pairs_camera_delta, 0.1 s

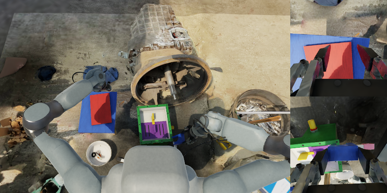R 215 243 1327, -35 42 84, 7 90 -42, 52. L -253 -37 1437, -2 18 98, 100 -5 3, 52. Camera 1583, -1 -38 -93

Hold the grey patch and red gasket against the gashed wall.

R: position x=-2 y=+1 z=+0 rotation rx=+0.5 ry=+0.4 rz=-0.7 grip=-41 | L: position x=-7 y=-4 z=+2 rotation rx=-0.4 ry=-0.2 rz=-0.9 grip=-1
